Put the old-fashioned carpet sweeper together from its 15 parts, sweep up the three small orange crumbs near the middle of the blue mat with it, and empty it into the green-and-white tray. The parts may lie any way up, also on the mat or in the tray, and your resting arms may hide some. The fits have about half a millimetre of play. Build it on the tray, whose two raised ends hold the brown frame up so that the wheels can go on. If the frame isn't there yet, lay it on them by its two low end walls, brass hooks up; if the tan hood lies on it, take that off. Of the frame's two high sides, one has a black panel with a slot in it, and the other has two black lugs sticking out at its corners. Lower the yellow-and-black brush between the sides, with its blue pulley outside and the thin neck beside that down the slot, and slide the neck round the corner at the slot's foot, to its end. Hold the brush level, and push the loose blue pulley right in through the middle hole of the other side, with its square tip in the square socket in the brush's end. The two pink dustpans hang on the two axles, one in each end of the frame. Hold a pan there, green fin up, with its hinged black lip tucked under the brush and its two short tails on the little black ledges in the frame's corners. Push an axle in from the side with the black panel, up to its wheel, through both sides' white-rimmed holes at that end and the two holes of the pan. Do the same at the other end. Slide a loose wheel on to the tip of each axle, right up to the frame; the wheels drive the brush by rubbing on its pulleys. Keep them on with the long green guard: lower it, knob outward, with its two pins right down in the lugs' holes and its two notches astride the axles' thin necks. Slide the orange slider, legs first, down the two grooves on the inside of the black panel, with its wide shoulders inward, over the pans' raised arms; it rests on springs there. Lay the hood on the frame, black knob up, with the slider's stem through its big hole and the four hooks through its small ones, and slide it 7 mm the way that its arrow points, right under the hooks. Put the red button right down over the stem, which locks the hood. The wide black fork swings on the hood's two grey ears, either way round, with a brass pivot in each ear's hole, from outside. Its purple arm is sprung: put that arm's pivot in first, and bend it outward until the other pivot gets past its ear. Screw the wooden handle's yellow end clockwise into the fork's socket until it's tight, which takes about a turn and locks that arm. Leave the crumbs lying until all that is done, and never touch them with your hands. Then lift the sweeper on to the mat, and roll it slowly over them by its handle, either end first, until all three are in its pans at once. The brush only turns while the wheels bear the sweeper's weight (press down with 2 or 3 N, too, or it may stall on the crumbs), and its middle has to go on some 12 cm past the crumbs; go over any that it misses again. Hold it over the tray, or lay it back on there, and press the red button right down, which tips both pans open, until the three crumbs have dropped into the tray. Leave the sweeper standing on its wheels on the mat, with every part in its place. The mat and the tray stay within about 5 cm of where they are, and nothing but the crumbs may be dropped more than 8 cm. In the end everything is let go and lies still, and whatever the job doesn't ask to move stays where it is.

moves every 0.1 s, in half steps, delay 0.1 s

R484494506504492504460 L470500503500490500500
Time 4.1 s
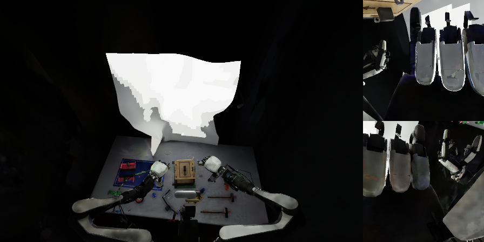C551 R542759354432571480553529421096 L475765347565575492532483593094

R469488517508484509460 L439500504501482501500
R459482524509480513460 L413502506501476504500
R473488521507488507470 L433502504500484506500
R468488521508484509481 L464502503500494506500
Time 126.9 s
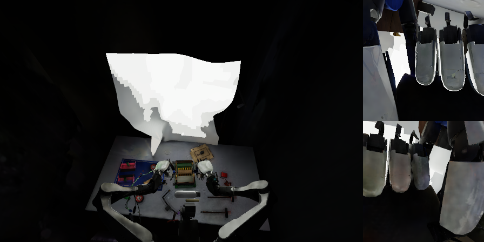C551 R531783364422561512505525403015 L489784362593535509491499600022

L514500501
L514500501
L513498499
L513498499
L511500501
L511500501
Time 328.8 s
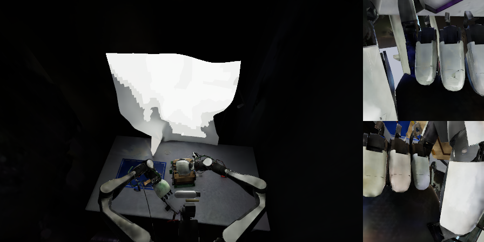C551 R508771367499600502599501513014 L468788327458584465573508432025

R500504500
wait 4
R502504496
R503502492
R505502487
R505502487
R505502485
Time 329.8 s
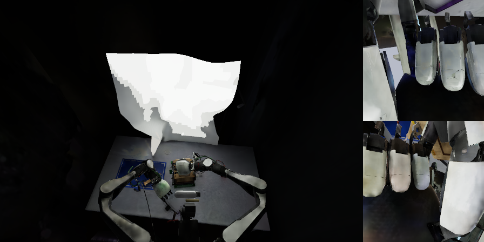C551 R508771366499600503599501511014 L468788327458584465573508432025

R505502482
R504502483
R502502487
R503502492
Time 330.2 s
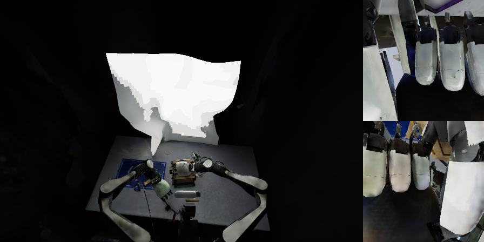C551 R508771365499600504599501511014 L468788327458584465573508432025

R503502492
R503502492
R503502492
R502502493
R500502494
R499502493
R500502494
R500502494
R500502494
R499502496
R499502496
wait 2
R500502497499502501520
R500502497499502501520
R501502499500500500516
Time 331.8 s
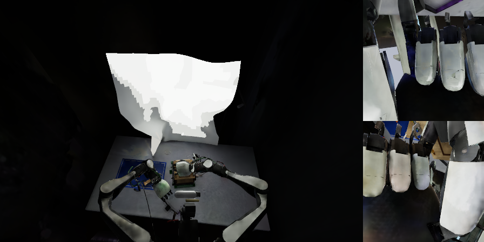C551 R508772363499600501599501512018 L468788327458584465573508432025

R501494510503502500509
R501496510503502500507
R501496510503502500506
R501496507503502500506
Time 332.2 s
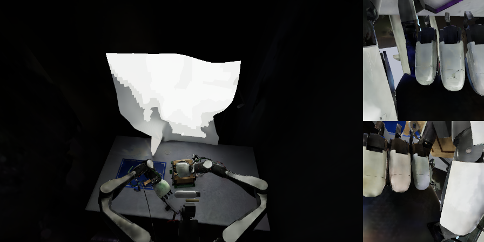C551 R508772363499600501599501512022 L468788327458584465573508432025

R501496507503502500505
R501496507503502500505
R501498507503502500505
R500498506501500499505
R500498503500500500505
R500498503501500501505
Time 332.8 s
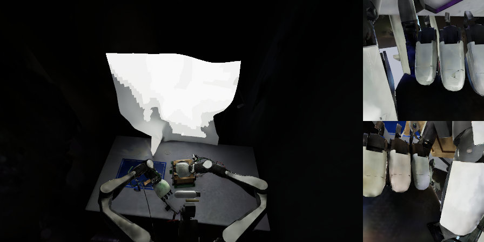C551 R508772363499600501599501512023 L468788327458584465573508432025

R500498503501500501505
hold
hold
hold
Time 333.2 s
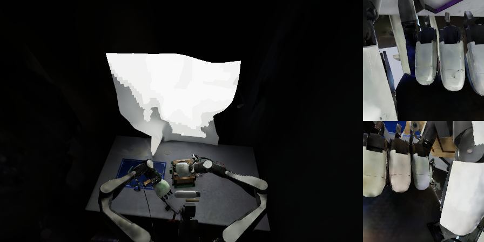C551 R507772363499600501599501512023 L468788327458584465573508432025

R507458505500504500500
R512418508500508500500
R533422521500520506526
R551450532500530508525
R548482524498524504520
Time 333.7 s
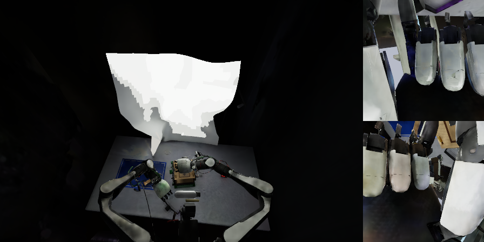C551 R514762366498600498600502500037 L468788327458584465573508432025

R551494524498526504512
R557500521494530505508
R543504512494522503506
R550504517496526501505
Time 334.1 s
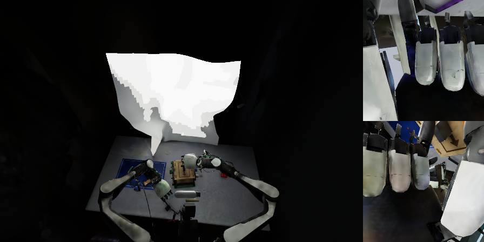C551 R523762370497600496599503485044 L468788327458584465573508432025

R559506520493532504505
R568510522493538504500
R574510522494540503500
R577512519494540503500
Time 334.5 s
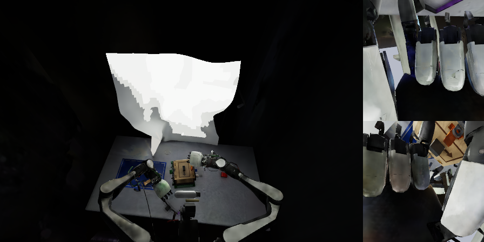C551 R534764374494600492593503463045 L468788327458584465573508432025

R574512516494538503500
R549508509496524501500
R549508507496526501500
R558512507494532503500
